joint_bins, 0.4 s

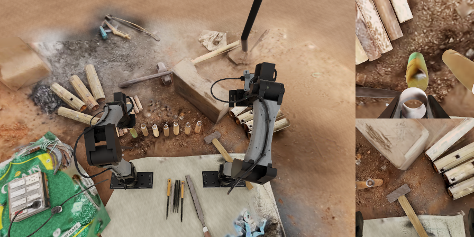R joints -14 76 98 -85 -5 -11, 268 -280 403, 45 -2 -89, -3 -100 0, 98. L joints 7 90 54 -46 0 3, 283 264 146, 13 2 -99, 6 -100 -1, 25. Camera -158 -1 1064, 46 0 -89, -2 -100 0

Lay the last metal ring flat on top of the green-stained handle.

128 128 128 128 128 128 255 128 132 125 133 130 128 46
